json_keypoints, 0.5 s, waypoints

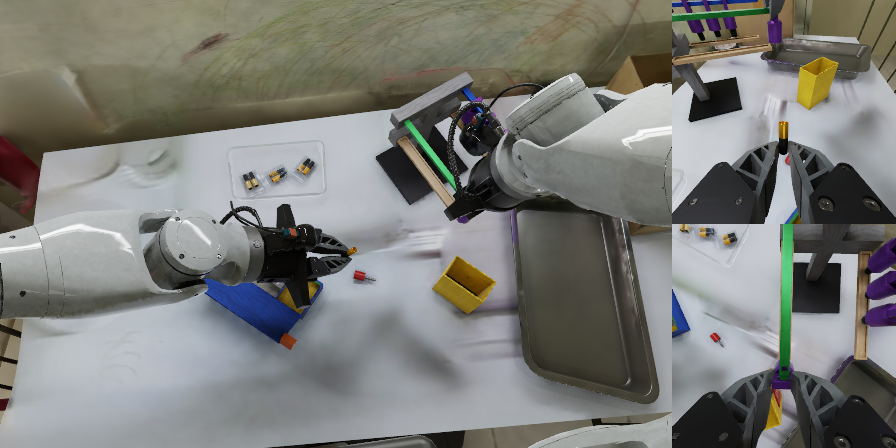R 358 -246 180, 16 8 -98, 43 -90 0, 19. L 328 -60 104, 7 -80 -59, -100 -9 0, 7. Camera 102 -4 864, 34 -6 -94, -12 -99 2
{"right": {"points": [338.6, -255.2, 298.5, 349.7, -228.0, 180.5, 366.3, -263.1, 180.4]}, "left": {"points": [319.6, 36.3, 175.2, 314.8, -61.1, 103.9, 341.6, -58.8, 104.1]}}

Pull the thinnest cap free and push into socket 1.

{"right": {"points": [344.0, -253.0, 297.9, 358.8, -234.8, 179.8, 367.4, -252.8, 179.7]}, "left": {"points": [324.0, 49.7, 178.1, 320.2, -44.1, 102.7, 340.2, -42.8, 102.7]}}
